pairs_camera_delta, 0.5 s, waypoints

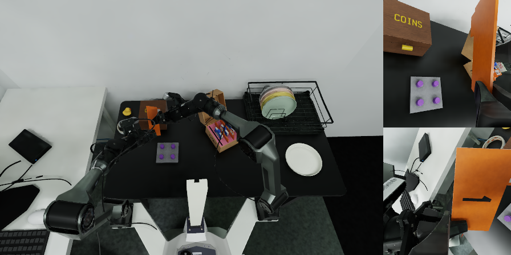R -136 -25 927, -82 32 48, 50 -3 87, 79. L -168 22 923, 47 -25 85, 84 -17 -51, 3. Camera 1078, -1 -51 -86

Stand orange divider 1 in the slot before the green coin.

R: position x=+52 y=+26 z=-41 rotation rx=-6.1 ry=+0.1 rz=+4.1 grip=-14 | L: position x=+10 y=-17 z=-25 rotation rx=-5.8 ry=+9.0 rz=-11.2 grip=-3
